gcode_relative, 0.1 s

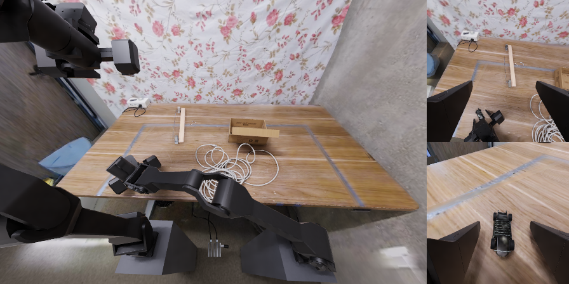R 263 390 27, 59 60 -55, 71 -70 1, 66. L 316 300 416, 73 10 -67, 14 -99 0, 85. Camera -48 24 543, 69 3 -72, 3 -100 -1

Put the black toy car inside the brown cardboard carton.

T1 G91 G1 X0.0 Y2.1 Z-4.1 A0.1 B0.0 C0.1 S64.2
T2 G91 G1 X0.0 Y0.0 Z0.0 A0.0 B0.0 C0.0 S85.8
